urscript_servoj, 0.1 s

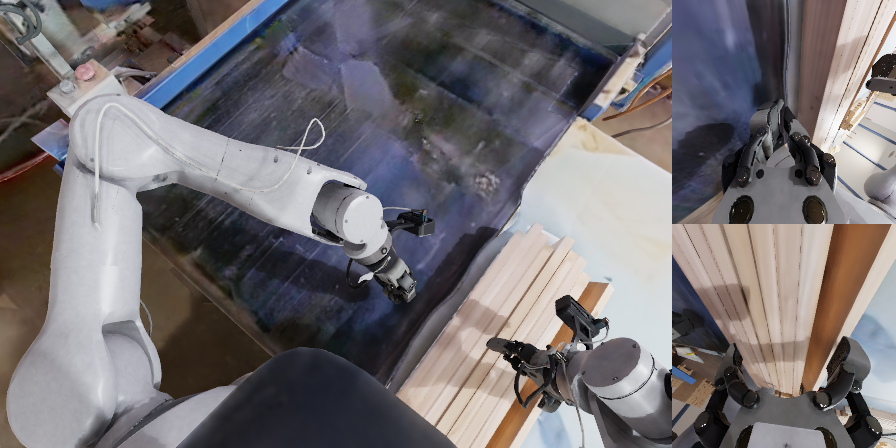R joints 20 -35 -12 -104 27 48 72, 397 -194 78, 0 23 -97, -2 -97 -23, 121. L joints 155 50 -148 -106 -70 19 -27, 389 23 58, 5 -62 -79, -4 -79 61, 0. Camera 179 28 832, 28 23 -93, 64 -77 0
servoj([0.3534, -0.6024, -0.2014, -1.8198, 0.4700, 0.8385, 1.2483]) # right
rq_move(0) # right
servoj([2.6999, 0.8742, -2.5804, -1.8443, -1.2178, 0.3256, -0.4698]) # left
rq_move(255) # left

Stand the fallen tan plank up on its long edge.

servoj([0.4162, -0.6727, -0.2773, -1.8203, 0.5528, 0.8604, 1.1888]) # right
servoj([2.7521, 0.9363, -2.5987, -1.7779, -1.2525, 0.3063, -0.4749]) # left
